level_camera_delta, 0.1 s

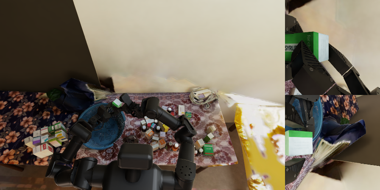R -177 1029 628, -66 56 50, 61 -1 80, 69. L -181 1080 641, 51 37 77, 77 21 -61, 47. Camera 1305, 1 82 57, 100 -1 0

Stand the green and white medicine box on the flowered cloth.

R502501499500500500501 L500500500500500500454
